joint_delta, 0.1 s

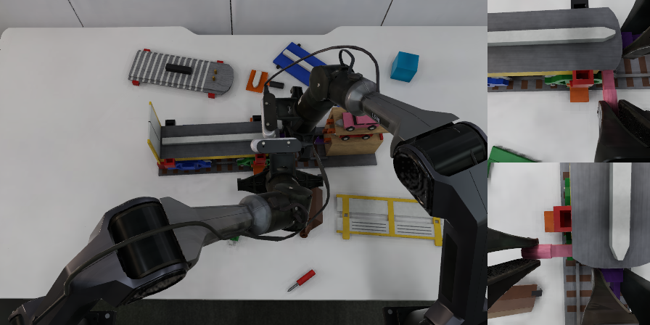R joints 22 128 -88 15 49 -78, 393 -93 60, -1 25 -97, 100 3 0, 22. L joints -65 131 -84 50 44 -102, 307 -63 67, 57 3 -82, 4 -100 -1, 13. Camera 11 5 845, 38 0 -92, -2 -100 -1

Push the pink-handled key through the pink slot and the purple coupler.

R489501503501497491527 L494498507508498486526
